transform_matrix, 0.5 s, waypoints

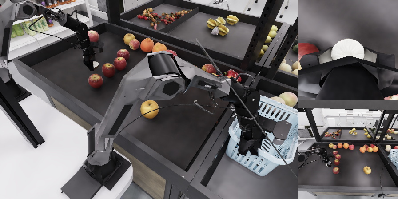R 311 -672 145, 5 -46 -89, 99 -7 9, 15. L 402 220 67, 3 -6 -100, 76 64 -1, 67. Camera -153 -583 700, 57 42 -70, 58 -81 0
right matrix: 0.099 0.994 0.045 0.311 0.887 -0.067 -0.458 -0.672 -0.452 0.086 -0.888 0.145; gripper: 0.015
left matrix: -0.644 0.765 0.032 0.402 0.763 0.644 -0.056 0.220 -0.064 -0.011 -0.998 0.067; gripper: 0.067

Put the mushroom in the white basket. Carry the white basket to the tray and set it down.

right matrix: 0.103 0.994 0.047 0.315 0.890 -0.070 -0.450 -0.669 -0.444 0.088 -0.892 0.185; gripper: 0.000
left matrix: -0.893 0.450 0.001 0.411 0.445 0.884 -0.146 0.209 -0.066 -0.130 -0.989 0.103; gripper: 0.026
